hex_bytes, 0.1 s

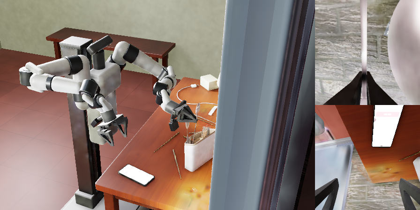R -165 925 1370, 35 91 -24, 57 0 82, 80. L 159 866 1431, 82 20 -54, 56 -6 82, 6. Base. Camera 1133, 0 49 87, 100 0 0

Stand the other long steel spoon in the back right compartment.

8008008008008008001B17FD7F17F56FA7E37EFFFF800800800
